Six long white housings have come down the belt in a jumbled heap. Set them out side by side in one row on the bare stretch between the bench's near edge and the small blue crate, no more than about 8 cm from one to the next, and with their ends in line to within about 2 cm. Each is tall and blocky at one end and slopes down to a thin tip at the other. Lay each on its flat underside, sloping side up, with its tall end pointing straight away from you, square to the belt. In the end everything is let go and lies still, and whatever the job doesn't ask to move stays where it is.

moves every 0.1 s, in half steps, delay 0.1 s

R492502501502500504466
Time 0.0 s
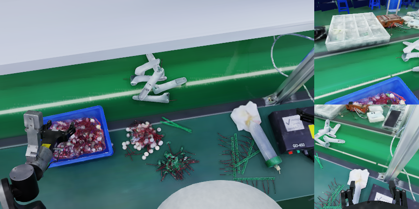C568 R615702333457557570585501552070e633707221 L423733327508557582600499490069e438723204

R486504501501502506466
R447514505504506522479
R411524507506508539495e427564485
R382532512505508549500e399578488
R376538515501510550500
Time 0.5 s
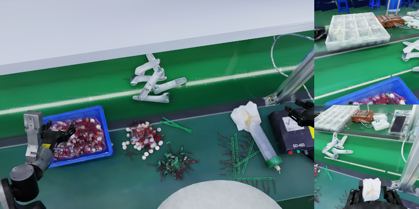C568 R602706335450546574586517548036e622715220 L423733327508557582600499490069e438723204

R367532525497508550500
R366530531493508548500
R369526541488504541500
R373528547484502535500e409524541
R377524558483500526500e428514557
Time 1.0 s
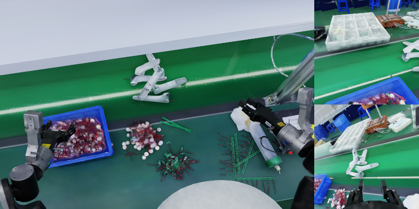C568 R570716343441530575576552538036e591730225 L423733327508557582600499490069e438723204

R379528560478496522500
R382520570478494516500
R386520575479494510500
R390522577478492500500
R389520579476492496500e479478608
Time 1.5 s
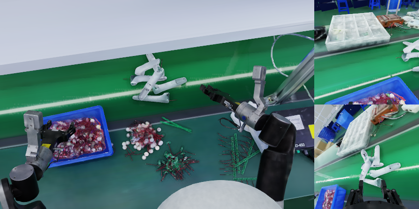C568 R541725360436537567567569526036e578731244 L423733327508557582600499490069e438723204

R395516584479492490500
R397516586481492488500
R404510577483492486500
R414508570486494484500
R445498545491496491500e497458564
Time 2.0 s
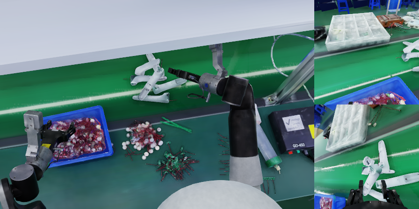C568 R516733380437556554573566516036e569722269 L423733327508557582600499490069e438723204

R472492521e520478536
R505504511
R504502504
R502500502
hold
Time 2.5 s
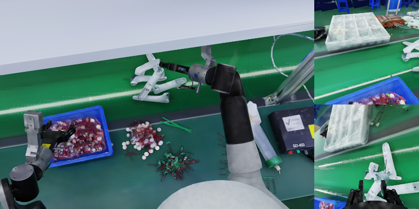C568 R510732384438559551575565516036e569717277 L423733327508557582600499490069e438723204

hold
R500504504
R497506506
R486520517
R475534526e529480529
R469540529e529474535
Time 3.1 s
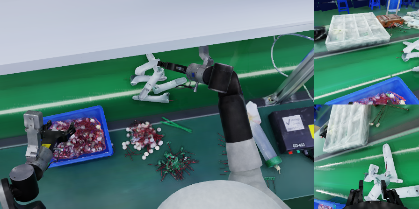C568 R507735386437559552574565516036e570715279 L423733327508557582600499490069e438723204

R472544533501498494500
R475528526
R484514516
R489506509
R492502503e513490511
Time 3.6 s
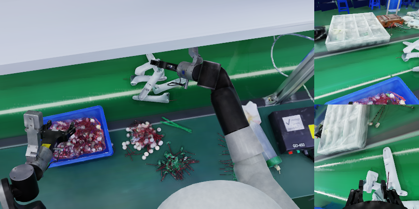C568 R502743392438560551575564516036e572710285 L423733327508557582600499490069e438723204

R496500502e513494507
R508502503
hold
hold
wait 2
R502502500498502500464
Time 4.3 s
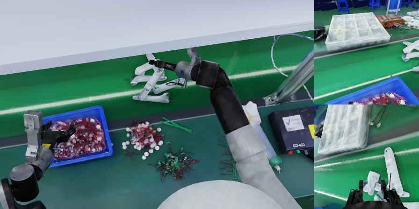C568 R501743392438560551575564516036e573709286 L423733327508557582600499490069e438723204

R500502500500502500464
R496500498500500500478
R498502498500498500483
R498502498500498500483
R498502500500500500483
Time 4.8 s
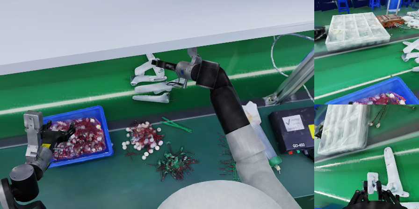C568 R501743393438560551575564516018e573709286 L423733327508557582600499490069e438723204

hold
hold
hold
hold
R500496496 L508500501500504502477
R503490494 L518498502500508504477
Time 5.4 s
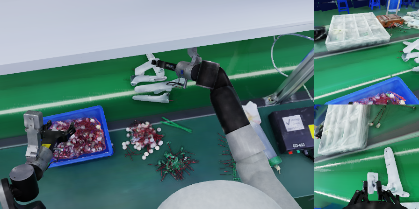C568 R501743393439560552575564516018e574709286 L423733327508557582600499490065e437722204

R506464483 L560494502495526512485
R511440473 L596492504492544519500
R506430456516490498490e542524478 L618486506491558525500
R504432440531480493490e571528471 L628484505491564529500
R510458419550470481490 L625482499491568531500
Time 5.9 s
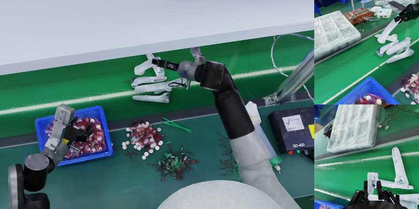C568 R502729385437556553575561524018e579713282 L445732328527565571589511456047e425715209

R502468404567460479490 L621482494491572531500
R501486392571456477490 L600482490491572533500
R503490392571456475490 L586480487493572533500
R501496392571456473490 L563478478493570533500
R499498391571456475490 L551478471491570531500e480414594
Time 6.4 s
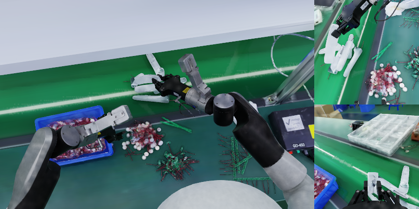C568 R502719362425533557564514576018e608714271 L474728323545581538537522410047e410697231

R499506391569456475490 L534478465491570531500e477392584
R499510391571456475490 L516478461493572533500
R499516393571456477490e551474469 L502478458495568532500
R499522393569456475490e539480472 L492478457495564532500
R499530393567456477490 L489484471496544524500e510382537
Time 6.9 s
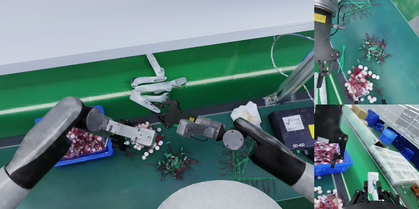C568 R500719334410516540525445580018e626705264 L482725310535594502468514406047e406670251

R499530395569456477490 L491486489498526516500
R498536397571458477490 L494494495501512508500
R496536397571456477490
R497534407560462480490 Le504468500
R498526419556466484490e507498491 Le504460500
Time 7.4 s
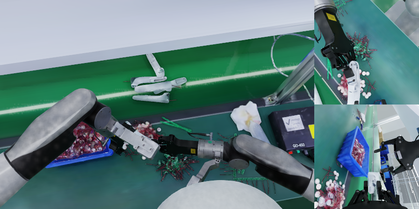C568 R499727307402519512485405529018e632700262 L481723307526596495451509413047e408655255

R499516450533478489490e503502490 L494498503
R500506478512492497490
R499500492506496499490
R501500494 Le504482502
Le504482502
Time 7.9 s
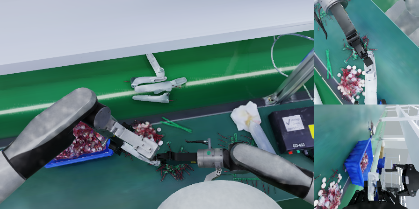C568 R499731298403524503476403504018e633700261 L481723307526597496451509413047e408650255

hold
hold
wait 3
L504504496
L507508495500498502500
L513532487499498506500e513486513
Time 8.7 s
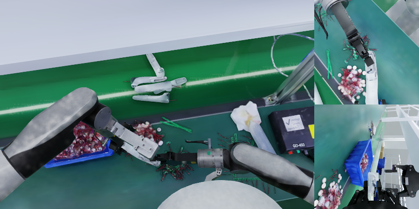C568 R499731298403524503476403504018e633700261 L481723307525597496451509413047e409648256

L520554482499498508500e518488522
L516554484
L513546491
L507530495
L500514496
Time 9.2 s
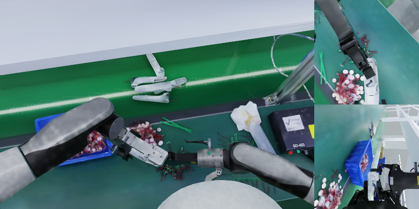C568 R499731298403524503476403504018e633700261 L485734305522597496452507413047e412648259

Le504484502
Le504484502
hold
hold
L500500500500500500460
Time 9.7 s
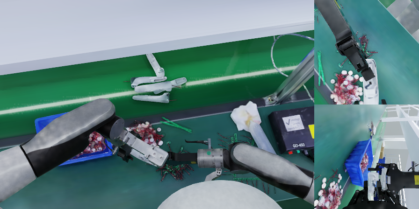C568 R499731298403524503476403504018e633700261 L485735305522597496452507413047e412646260

L500500500500500500460
L500500500500500500466
L500500502500500500474
L500500502500500500474
L500500500500500500474
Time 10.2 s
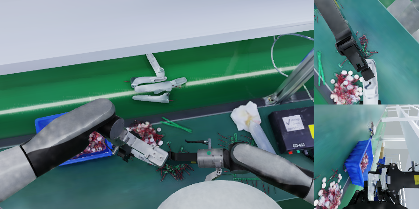C568 R499731298403524503476403504018e633700261 L485735305522597496452507413027e412646260

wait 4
R498500500500500500529
R498500500500500500529
R498500500500500500524
R500498502500502502506
hold
hold
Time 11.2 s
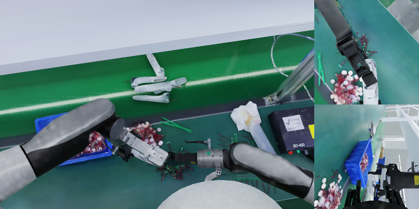C568 R499730298403524503477403504046e633700261 L485735305522597496452507413027e412646260

hold
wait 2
R511498511
R520498522
R533500548495506493500 L493510489504514502490e504482500
R539498568491510491500 L488522479506528505490e504480500
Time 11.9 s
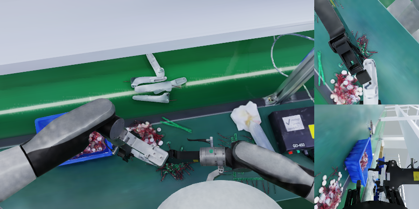C568 R501730299403523503477403505046e634699261 L485735305522597496452507413027e412646260

R527504591482524480500 L473542453507554513490
R512514602473538471500 L463556434508574517490
R496510602469542471500 L458560421504580519490
R488510599465542468500 L454556419502582518490
R485506603465542468500e419536562 L464562436501564514490
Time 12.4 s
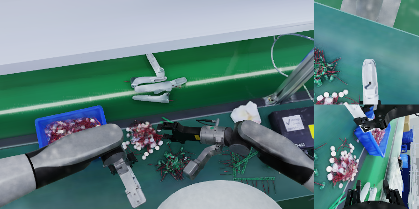C568 R507736324416550522461417539046e629698268 L476748291506600495410503457027e412645260

R483502603467542470500e404530571 L475568453499544510490
R479504602465544470500 L487572471497522506490e501552512
R479506602465544468500 L496572483496506502490e499564510
R479504602467544468500 L501552492
R481504603467544468500 L501530494
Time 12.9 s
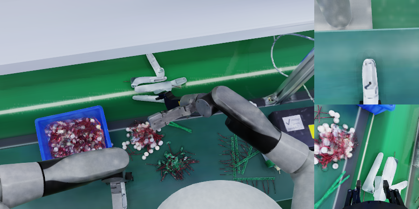C568 R506742351449581528465451580046e604700287 L471764283498600495401497484027e413653262

R480502592469538471500 L500512500
R481500583472534475500 L500506500e494514495
R487496553484522484500e412426535 L498504500e495516493
R489492525493510491500e458446520
R502494516501504494500
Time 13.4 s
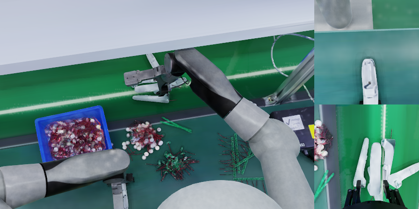C568 R503744369475595517483478596046e576686301 L472767283499600494401498484026e413656262

R499496506
hold
hold
R500498500498502504506 L498502500500500500514
R500498500495504506506 L498502500500500500508
R507504507489518513500 L498502500500500500506
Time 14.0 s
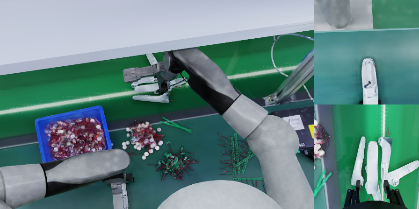C568 R503743370475595517485478596049e574683302 L472767283499600494401498484031e412657261

R509508509482532522500
R503530510484528520500e504508498 L500494498
R493550511488520515500e488506497 L500488498
R491558511496508504500 L502462500
R478558504 L502440502
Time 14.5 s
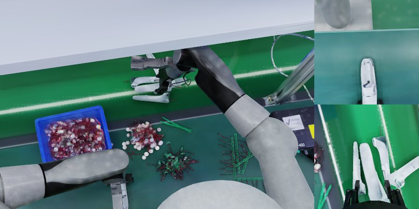C568 R503750374464592513507488599051e574685301 L471765282498600494401497484035e412656261

R478546500 L503438508
R484532498 L501446506
R492516499 L502466504
R494506497 L502484504
L502494500e508484505
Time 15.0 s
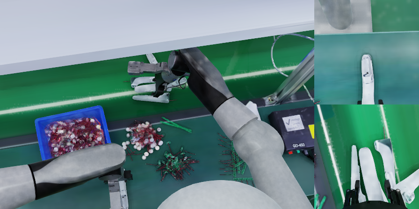C568 R500759374464593513507489599051e566686300 L471754283498600494401498484035e410650258

Le508484505
hold
hold
hold
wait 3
R500500500498502500460
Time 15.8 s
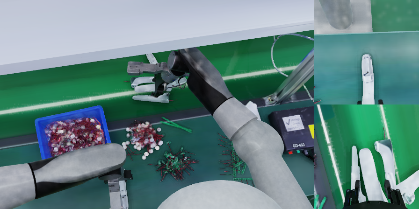C568 R500759374464592513507489599051e566686300 L472753283499600494401498484035e411648258

R500500500498502500460
R498496502500500500462
R500496502500500502474
R500496502500500502474
R502496502500500500474
